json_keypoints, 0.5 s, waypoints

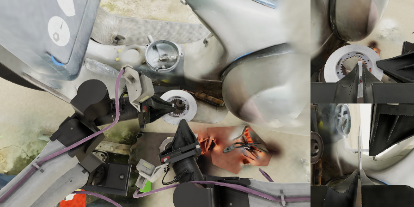R 142 -27 193, 87 48 -12, 12 2 99, 4. L 180 4 219, 34 -94 -10, -93 -35 13, 5. Camera -14 -10 736, 36 10 -93, 13 -99 -6
{"right": {"points": [38.0, -84.8, 206.9, 141.0, -27.6, 181.1, 143.9, -27.1, 205.1]}, "left": {"points": [139.3, 116.3, 231.2, 168.5, -0.2, 220.7, 191.5, 8.4, 217.6]}}

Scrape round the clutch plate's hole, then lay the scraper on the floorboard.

{"right": {"points": [38.0, -85.6, 207.5, 142.7, -30.7, 184.4, 145.0, -30.4, 204.3]}, "left": {"points": [137.7, 120.3, 230.9, 176.5, 6.9, 219.3, 194.6, 15.1, 217.1]}}
